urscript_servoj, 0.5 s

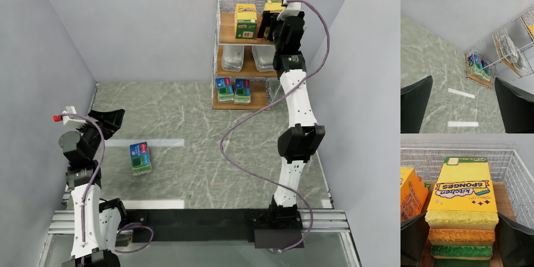R joints 3 120 133 -10 4 0, 623 -285 451, 100 -3 5, -3 -100 1, 84. L joints 17 39 35 2 26 -47, 295 296 311, 99 -15 -2, -8 -67 73, 85. Camera -170 0 974, 51 -1 -86, 0 -100 1
servoj([0.0488, 2.1023, 2.3239, -0.1727, 0.0784, -0.0080]) # right
rq_move(3) # right
servoj([0.2889, 0.6863, 0.6154, 0.0415, 0.4533, -0.8149]) # left
rq_move(0) # left

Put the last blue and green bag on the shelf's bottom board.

servoj([0.0501, 2.0913, 2.3147, -0.1635, 0.0816, -0.0100]) # right
rq_move(0) # right
